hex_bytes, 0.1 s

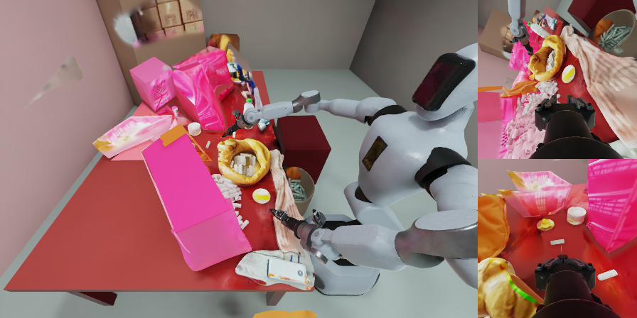R -114 848 1097, -67 72 21, 30 0 95, 1. L 160 808 471, -46 53 71, 59 78 -20, 29. Camera 948, 0 70 72, 100 0 0

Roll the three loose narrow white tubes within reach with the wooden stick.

8147EC81780C809801FFF800800800800800800A98
